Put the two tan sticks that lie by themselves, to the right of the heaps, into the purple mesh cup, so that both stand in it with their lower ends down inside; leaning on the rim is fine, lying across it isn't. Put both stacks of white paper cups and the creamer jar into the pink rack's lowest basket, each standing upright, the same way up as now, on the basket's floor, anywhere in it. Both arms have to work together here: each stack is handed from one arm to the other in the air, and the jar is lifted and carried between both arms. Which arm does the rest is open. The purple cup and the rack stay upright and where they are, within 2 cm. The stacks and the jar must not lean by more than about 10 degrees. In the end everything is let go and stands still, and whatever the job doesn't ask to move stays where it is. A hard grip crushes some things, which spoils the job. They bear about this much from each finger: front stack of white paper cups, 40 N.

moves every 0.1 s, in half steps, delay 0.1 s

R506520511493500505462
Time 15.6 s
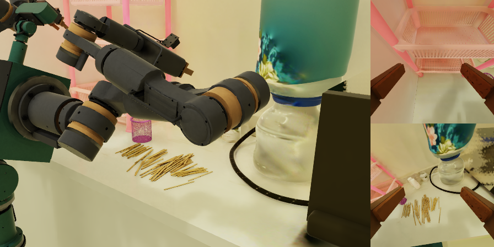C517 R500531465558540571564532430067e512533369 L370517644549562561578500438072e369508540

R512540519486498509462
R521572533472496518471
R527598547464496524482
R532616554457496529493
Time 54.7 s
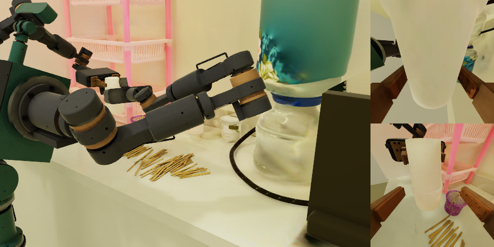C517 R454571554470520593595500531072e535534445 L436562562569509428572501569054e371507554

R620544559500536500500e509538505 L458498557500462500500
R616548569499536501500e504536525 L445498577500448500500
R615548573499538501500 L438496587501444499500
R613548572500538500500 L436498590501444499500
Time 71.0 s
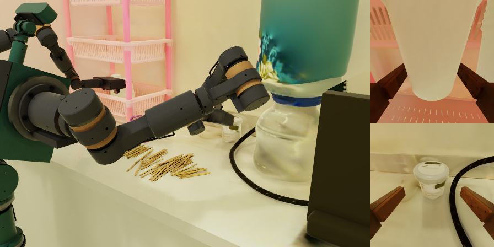C517 R542602571550539577584500446072e533532455 L430583687569509571428500570069e370516585

R521530539 L469484469
R518518533 L454476452
R517510529 L447466443
R515504525 L441454432
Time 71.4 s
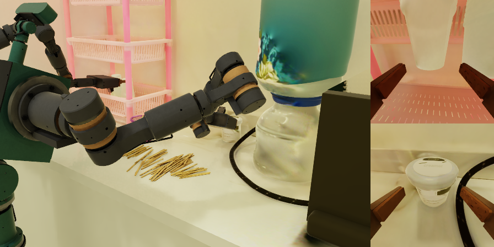C517 R546605578550539577584500446072e532534460 L420578677569508572428500570069e368509577

R512502522 L436448425
R508500512 L432454418
L427462411
L426474407
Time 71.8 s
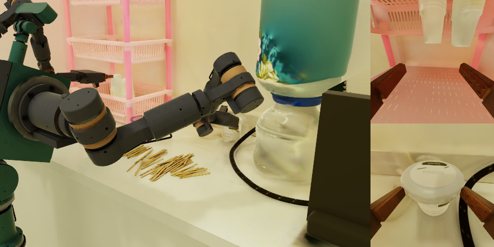C517 R548605580550539577584500446072e531534462 L407570661569508572428500570069e365500567

L423482407
L432488418
L441490429
L458492448
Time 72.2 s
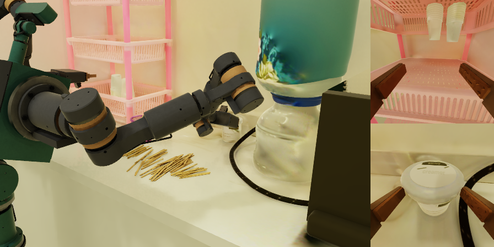C517 R548605580550539577584500446072e531534462 L392567643569508572428501570069e361495557

L472496466
L487498485
L496500496
hold
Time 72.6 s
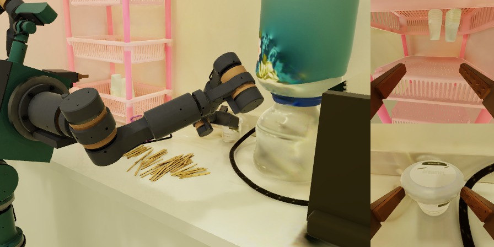C517 R548605580550539577584500446072e531534462 L389567639569508572428501569069e360493554

hold
R500500500500500500460
R500498500500500500460
R500498500500500500460
